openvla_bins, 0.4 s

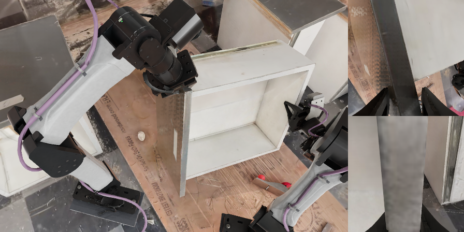R 396 -41 898, -38 -70 60, 92 -25 29, 18. L 22 -71 631, 35 23 91, 89 -40 -23, 31. Camera 991, 0 -52 -86

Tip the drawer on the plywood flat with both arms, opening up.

122 111 141 126 127 136 38 115 97 148 122 131 134 71
